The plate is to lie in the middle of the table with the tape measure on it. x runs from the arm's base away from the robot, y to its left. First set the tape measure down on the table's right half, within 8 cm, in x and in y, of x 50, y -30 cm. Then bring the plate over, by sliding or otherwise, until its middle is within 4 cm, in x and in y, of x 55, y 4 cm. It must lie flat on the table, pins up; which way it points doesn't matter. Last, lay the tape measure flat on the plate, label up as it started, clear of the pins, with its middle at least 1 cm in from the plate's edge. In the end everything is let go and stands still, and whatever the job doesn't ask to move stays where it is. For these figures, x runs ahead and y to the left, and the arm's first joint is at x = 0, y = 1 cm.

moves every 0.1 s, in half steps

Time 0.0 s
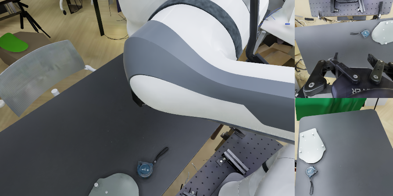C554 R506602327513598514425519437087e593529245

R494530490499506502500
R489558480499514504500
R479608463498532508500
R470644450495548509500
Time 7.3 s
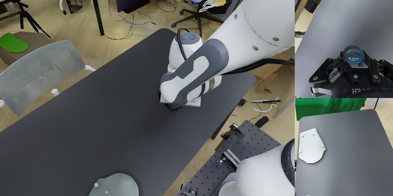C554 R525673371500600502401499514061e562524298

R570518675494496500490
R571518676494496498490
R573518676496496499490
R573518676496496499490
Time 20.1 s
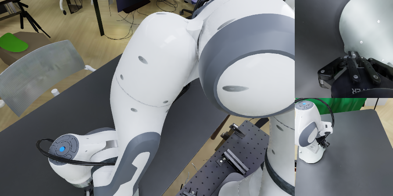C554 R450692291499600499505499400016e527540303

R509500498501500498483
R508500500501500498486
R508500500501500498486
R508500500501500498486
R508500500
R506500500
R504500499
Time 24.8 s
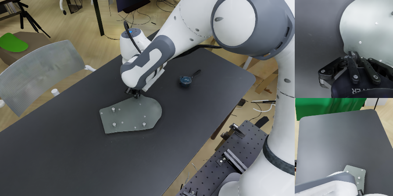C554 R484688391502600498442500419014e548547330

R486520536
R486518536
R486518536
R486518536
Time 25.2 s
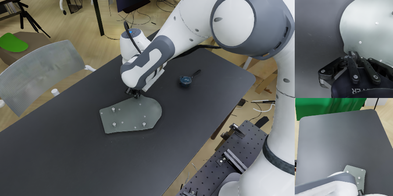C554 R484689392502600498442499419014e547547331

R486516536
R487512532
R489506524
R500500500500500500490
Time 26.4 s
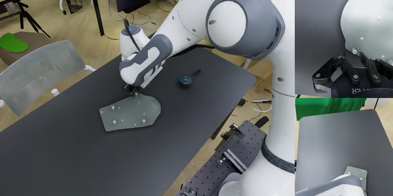C554 R481689398499600500442500419045e547550333

R510512478
R510512480
R509508484
R505504491
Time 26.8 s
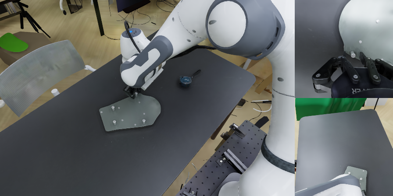C554 R482691395500600499442499419045e547550333

R503500497
hold
hold
R504466501500500500540
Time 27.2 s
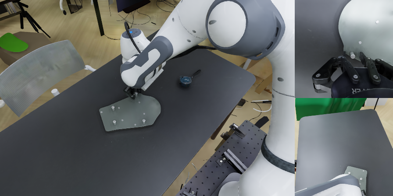C554 R482691395500600499442499419045e547550333

R506436502500500500540
R537412515500510500540
R566398523499520502527
R616426537499548502513
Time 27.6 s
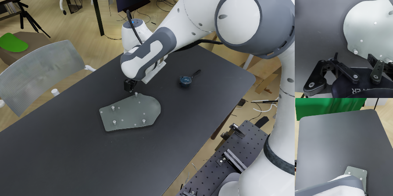C554 R485683398501600500439501421087e549546330

R652458542499568502500
R672490546499590502500
R671508548499602504500
R662512551501606504500
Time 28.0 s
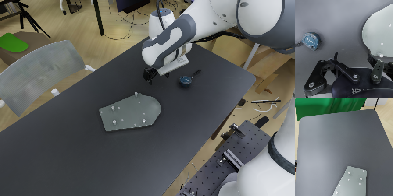C554 R513679407502600499410501456087e558540327

R657510556503606505500
R643506554503592503500
R629504551505580504500
R596504541505556505500
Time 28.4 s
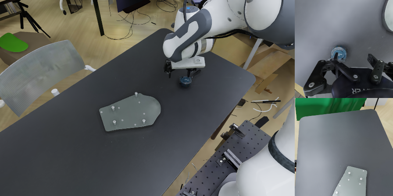C554 R537680415503600498400503499087e563540328

R569504534503538505500
R541504524503522505500
R523504521503514505500
R509504519503510505500
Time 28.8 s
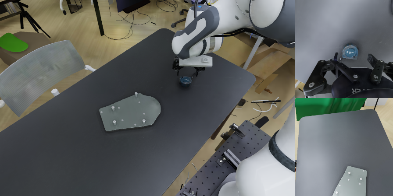C554 R546680417503600499400503509087e565540329

R503504518503508505500
R501504517503508505500
R500504516503508505500
R500504516503506505500
R497504518503506505500
R497504518503506505500
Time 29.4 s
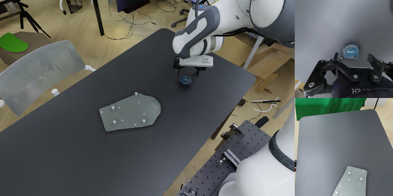C554 R546680417502600499401502510087e566540329

R498506516503506505500
R499506512
R498508508
R496508505
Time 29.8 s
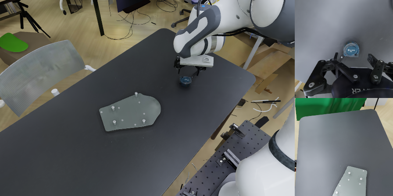C554 R547680419500600500401500513087e566541329

R495506503
R494502500
R496500501
R498498499
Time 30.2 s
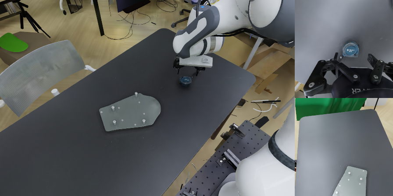C554 R546681419500600500401500513087e566542330

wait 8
R501520498
R499540498
R499560498
R501576498
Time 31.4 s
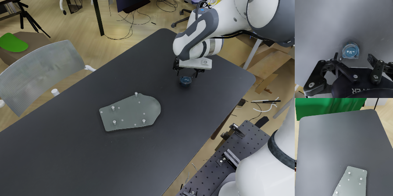C554 R546685419499600500401499513087e566543332

R500570500
R501560502
R504540507
R506526510
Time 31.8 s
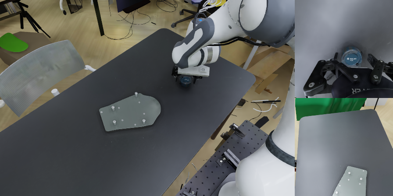C554 R545694418498600499401498513087e566547336

R506516510
R506512510
R508508508
R508508508
R508508508
R508506508
R508506508
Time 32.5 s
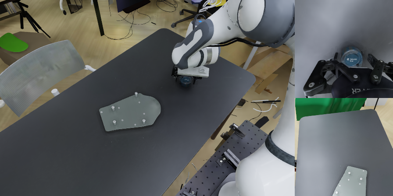C554 R545695418498600499401498513087e566548337

R506506508
R505506505
R501504502
hold
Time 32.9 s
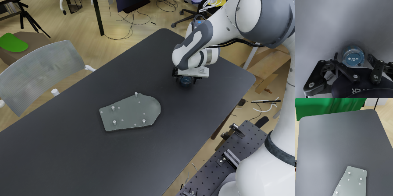C554 R546696419500600500401500513087e565549338

hold
hold
hold
hold
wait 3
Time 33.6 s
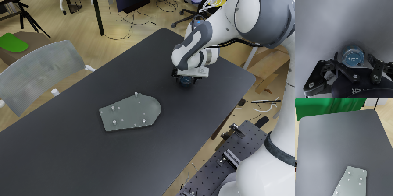C554 R546696419500600500401500513087e565549338

R501498498498500499460
R501498498498500499460
R501498498498500499460
R501498498498500499460
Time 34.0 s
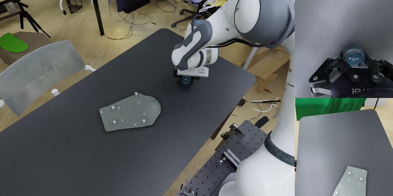C554 R546696419500600500401500513061e565549338

R501498496498500499460
R501498496498500499460
R501498498498500499460
hold
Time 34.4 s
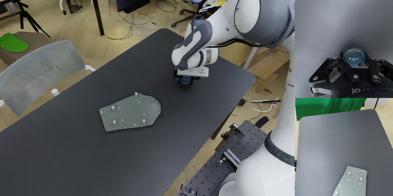C554 R546696419500600499401500513061e565549338

hold
hold
hold
R498468501
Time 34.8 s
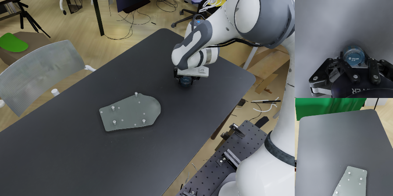C554 R546696419500600499401501513061e565549337

R498438501
R482398489
R464366473
R422380437
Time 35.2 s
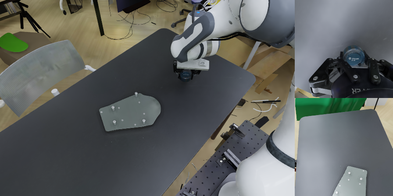C554 R545688420501600499401501513061e565545334

R388410404
R363452375
R352480361
R354492362
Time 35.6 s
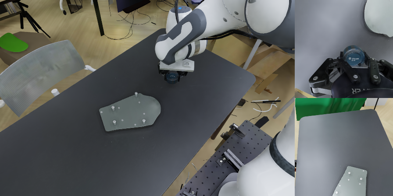C554 R522677405502600498401502513061e559537323

R357494373
R361492380
R364488385505500504490
R367488388505500504490
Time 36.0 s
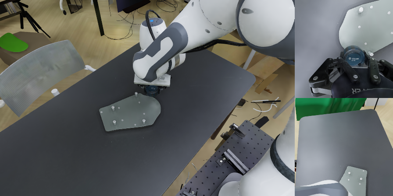C554 R499678387501600497401502513061e551535318

R367488388505500504490
R393510408
R415532426
R454546456
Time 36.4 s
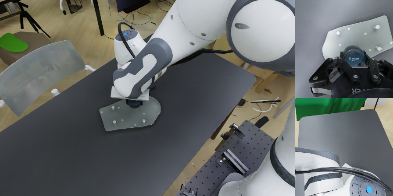C554 R482678374502600498401502513061e545535314

R479560480
R495558496
R501552504
R498540506
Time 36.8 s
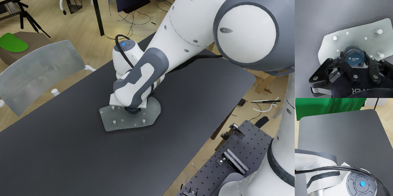C554 R481686371502600498401502513061e542538317

R495530505
R491522504
R488518505
R488516505
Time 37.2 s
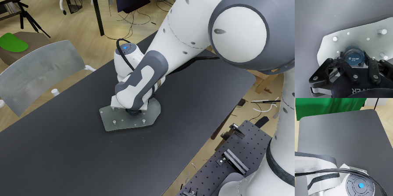C554 R481689371502600498401502513061e542540319

R488516505
R490514506
R490512506
R490510506
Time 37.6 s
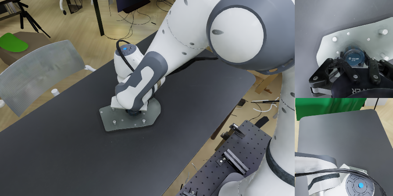C554 R481690371501600498401502513061e541540319

R490510506
R493508504
R495506503
R498504501
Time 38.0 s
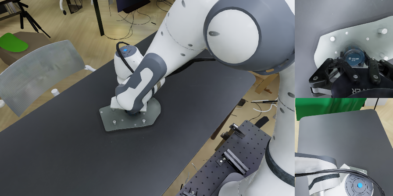C554 R480691371500600499401500513061e540541320

hold
hold
hold
hold
R500498500500500500527
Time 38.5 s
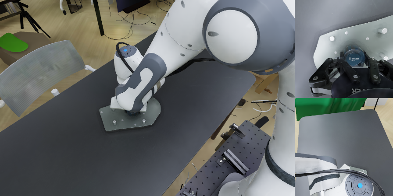C554 R479691371500600499401500513061e540541320

R500498500500500500527
R501498498500500500527
R501498498500500500519
R503498497500500500505
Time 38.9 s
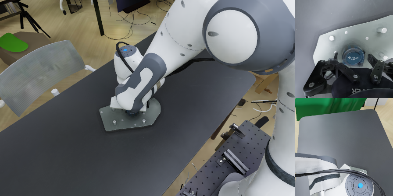C554 R479691372500600500401500513087e540541320

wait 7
R503474497
R502450499
R503410497
R504374493
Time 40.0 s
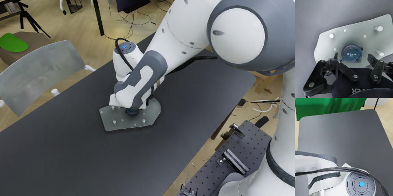C554 R479686373500600501401500513087e542539317

R507368490
R510374486
R513406485
R513434483494496500500
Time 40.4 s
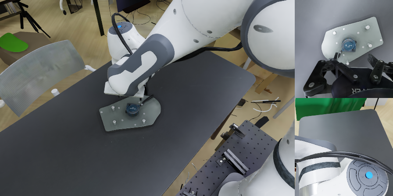C554 R478668373501600503401500514087e547532308

R511460484494496500500
R508474486491496502500
R506482487491496502500
R505484489491496502500
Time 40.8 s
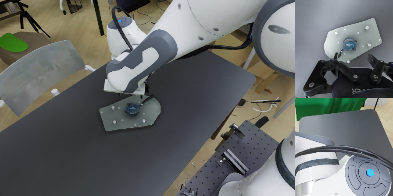C554 R479665373501600502401501515087e548530306

R505486489493496502500
R503486490493496502500
R501486490493496502500
R501486490493496502500
R501486490493496502500
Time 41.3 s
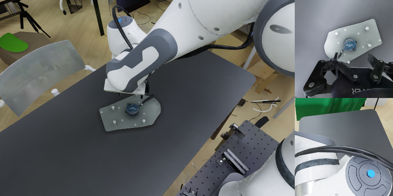C554 R479665372501600501401501514087e549530306

R502488492495496503500
R503490497
R502496499
hold
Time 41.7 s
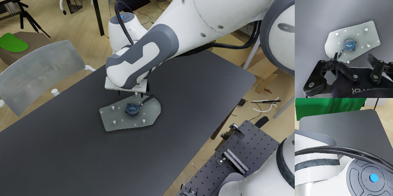C554 R480663372500600500401500513087e550529305

R501504496
R499504496
hold
hold
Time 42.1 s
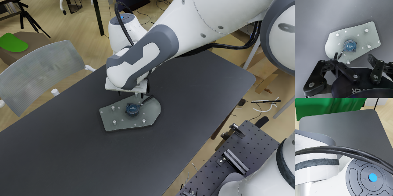C554 R480663371500600499401501513087e550529305

hold
hold
hold
hold
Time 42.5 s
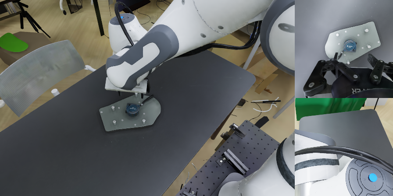C554 R480663371500600499401501513087e550529305

hold
hold
hold
hold
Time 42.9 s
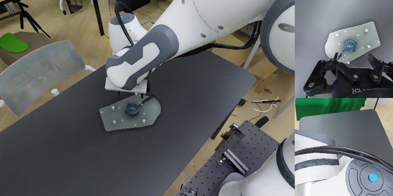C554 R480663371500600499401500513087e550529305

hold
hold
hold
hold
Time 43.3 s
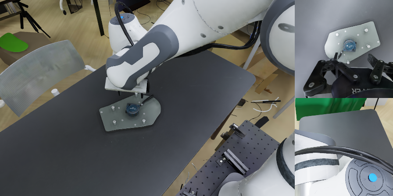C554 R479663371500600500401500513087e550529305

done
